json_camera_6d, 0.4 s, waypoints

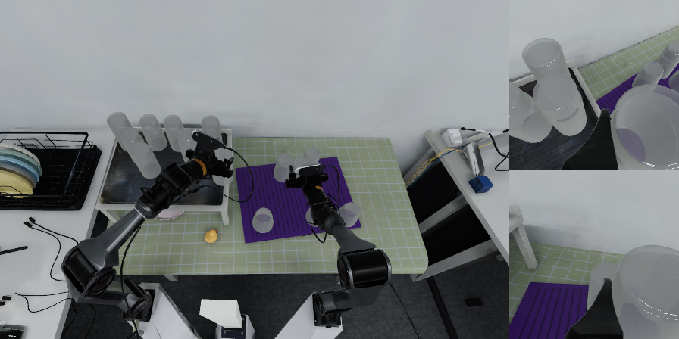R 164 -8 1025, -19 -60 78, 98 -16 12, 68. L -101 -39 869, 37 -28 89, 87 44 -23, 60. Camera 1084, 2 -52 -86
{"right": {"position": [0.164, -0.008, 1.025], "rotation": [-0.046, -0.784, -0.619, 0.980, -0.156, 0.123], "gripper": 0.068}, "left": {"position": [-0.101, -0.039, 0.869], "rotation": [0.324, -0.855, -0.405, 0.871, 0.436, -0.225], "gripper": 0.060}}

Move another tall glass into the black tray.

{"right": {"position": [0.013, -0.009, 0.931], "rotation": [-0.180, -0.755, -0.630, 0.840, -0.451, 0.300], "gripper": 0.046}, "left": {"position": [-0.260, -0.004, 0.841], "rotation": [0.201, -0.890, -0.408, 0.949, 0.281, -0.145], "gripper": 0.039}}
